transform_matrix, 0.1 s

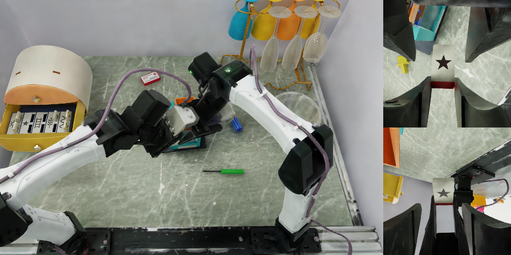R 248 6 226, -9 44 -90, -87 -47 -14, 50. L 226 46 215, 40 -49 -77, -86 -49 -14, 28. Camera -180 3 960, 52 -4 -85, -2 -100 3
right matrix: 0.484 -0.870 -0.093 0.248 -0.766 -0.473 0.436 0.006 -0.423 -0.140 -0.895 0.226; gripper: 0.050
left matrix: 0.305 -0.862 0.405 0.226 -0.723 -0.486 -0.490 0.046 0.619 -0.143 -0.772 0.215; gripper: 0.028

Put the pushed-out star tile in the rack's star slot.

right matrix: 0.469 -0.878 -0.092 0.241 -0.773 -0.459 0.438 0.023 -0.427 -0.134 -0.894 0.207; gripper: 0.051
left matrix: 0.305 -0.862 0.405 0.226 -0.723 -0.486 -0.490 0.046 0.619 -0.143 -0.772 0.214; gripper: 0.000
